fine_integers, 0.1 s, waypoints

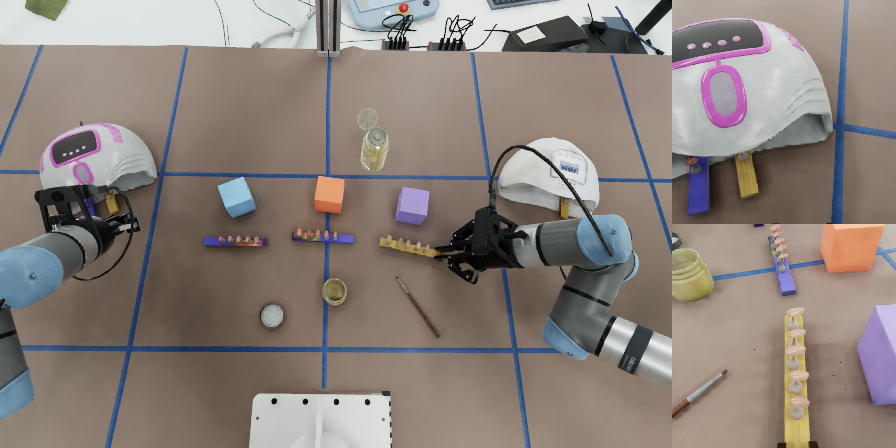R 401 -257 32, 14 59 -80, 97 -23 0, 17. L 462 427 70, 58 11 -80, 18 -98 0, 35. Camera 187 -15 796, 35 -2 -94, 0 -100 2
40105,-25700,3237,-20816,-16448,-7041,1731,46239,42724,7010,-29168,-2687,-9592,3494

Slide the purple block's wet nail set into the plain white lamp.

38117,-31704,6237,-20770,-16498,-7024,0,47830,46928,6410,-27622,-6821,-9232,3432
